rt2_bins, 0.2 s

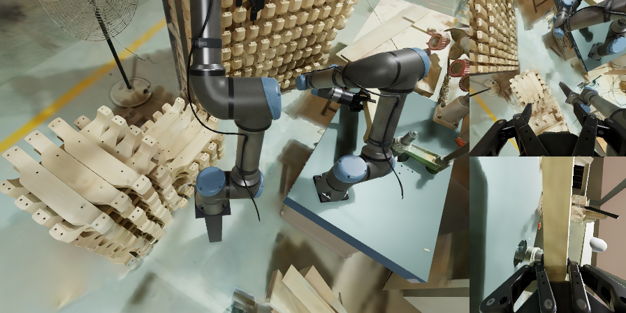R 383 -588 162, -39 -92 -5, 15 -12 98, 42. L 398 133 647, 0 0 -100, -92 -39 1, 87. Camera -395 294 1096, 49 -11 -86, -12 -99 5

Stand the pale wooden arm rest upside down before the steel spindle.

0 103 117 113 121 110 95 249 128 128 128 128 128 128 0
